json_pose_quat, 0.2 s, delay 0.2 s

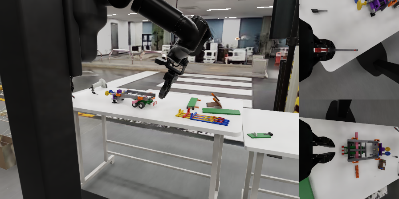R 447 -219 85, 5 41 -91, 99 -13 0, 19. L 378 436 64, -10 -17 -98, -85 53 0, 11. Camera -728 -628 412, 89 37 -27, 39 -92 0
{"right": {"position": [0.447, -0.219, 0.085], "rotation": [0.139, -0.736, -0.644, -0.158], "gripper": 0.019}, "left": {"position": [0.378, 0.436, 0.064], "rotation": [0.088, 0.483, -0.869, 0.051], "gripper": 0.011}}

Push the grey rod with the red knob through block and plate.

{"right": {"position": [0.446, -0.219, 0.085], "rotation": [0.139, -0.736, -0.644, -0.157], "gripper": 0.020}, "left": {"position": [0.403, 0.403, 0.082], "rotation": [0.045, 0.516, -0.848, 0.111], "gripper": 0.000}}
